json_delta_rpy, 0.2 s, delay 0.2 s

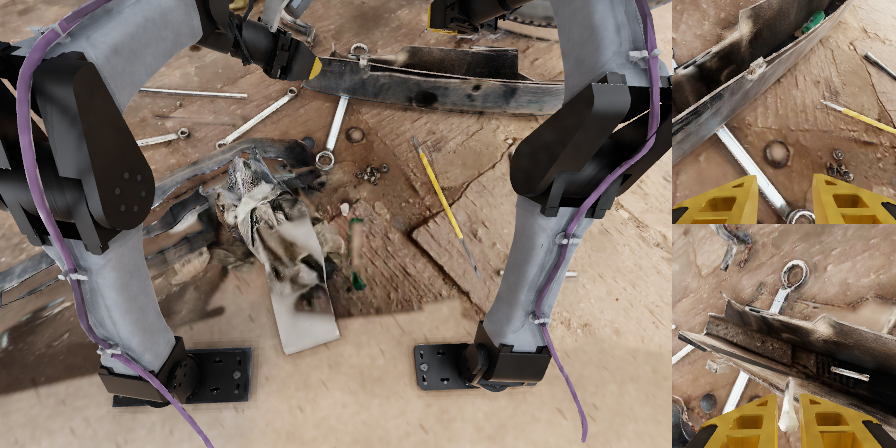R 568 -193 194, 47 47 -75, 23 -88 -41, 7. L 498 26 177, 20 -81 -56, -81 -45 37, 24. Camera 59 4 584, 33 -3 -94, -3 -100 2

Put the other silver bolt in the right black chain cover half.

{"right": {"position": {"x": -0.7, "y": -0.2, "z": -0.2}, "rotation": {"roll": 0.0, "pitch": 0.0, "yaw": -0.3}, "grip": 0.01}, "left": {"position": {"x": -2.6, "y": 23.9, "z": -1.5}, "rotation": {"roll": 2.5, "pitch": 6.7, "yaw": 9.5}, "grip": 0.27}}
